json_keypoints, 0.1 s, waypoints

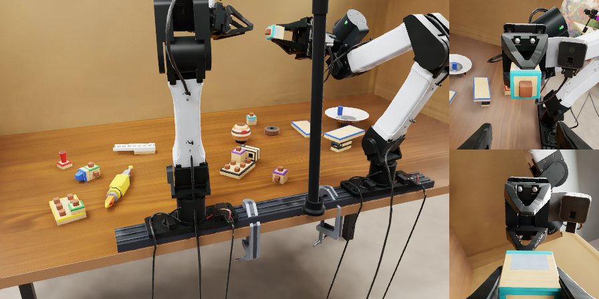R 204 -37 383, 3 98 21, 27 -21 94, 31. L 211 49 399, -5 -98 -22, -96 -1 28, 46. Camera -722 420 517, 87 -30 -40, -33 -95 -1
{"right": {"points": [201.2, -153.9, 357.5, 197.2, -31.3, 359.3, 211.2, -42.2, 407.3]}, "left": {"points": [217.6, 166.3, 425.2, 180.0, 48.8, 408.6, 242.9, 49.7, 390.0]}}

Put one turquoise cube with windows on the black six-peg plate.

{"right": {"points": [201.5, -154.3, 357.6, 202.1, -35.0, 373.9, 207.6, -39.3, 392.7]}, "left": {"points": [217.5, 166.2, 424.8, 180.2, 48.8, 408.2, 242.9, 49.6, 389.9]}}
